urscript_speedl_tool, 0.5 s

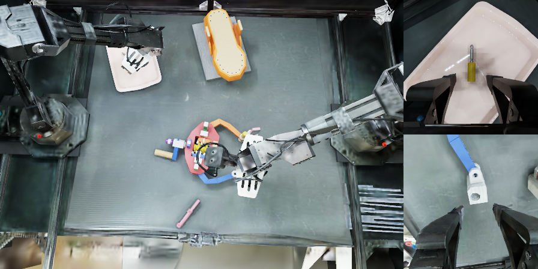R 133 845 139, 1 100 1, 18 -1 98, 37. L -207 904 515, -44 85 29, 55 1 83, 43. Camera 937, 1 96 28, 100 -1 0

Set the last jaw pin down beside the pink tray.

speedl(in_tool([0.000, 0.000, 0.000, 0.00, 0.00, 0.00]), a=5) # right
rq_move(119) # right
speedl(in_tool([-0.001, 0.001, 0.022, 0.00, 0.00, 0.00]), a=5) # left
rq_move(96) # left
